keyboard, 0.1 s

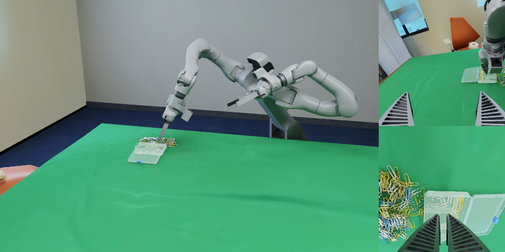R -151 687 1688, -42 90 -8, -7 -12 -99, 12. L 203 465 1569, -88 36 -31, -20 31 93, 119. Camera 754, 0 34 94, 100 0 0

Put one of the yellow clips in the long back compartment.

R> d3 f2 w24 i1 e1 l1
